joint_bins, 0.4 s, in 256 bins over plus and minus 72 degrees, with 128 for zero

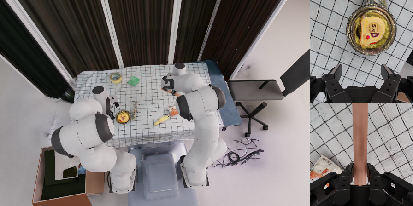R joints 28 20 -20 -124 12 142 -104, 561 -174 106, 0 1 -100, 85 -52 -1, 25. L joints -14 -8 28 -157 8 149 28, 387 335 123, 1 0 -100, -91 -41 0, 74. Camera -183 29 1250, 50 -2 -87, -6 -100 -1

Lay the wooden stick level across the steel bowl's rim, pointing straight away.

145 123 130 123 124 129 173 0 135 128 140 136 129 121 147 224
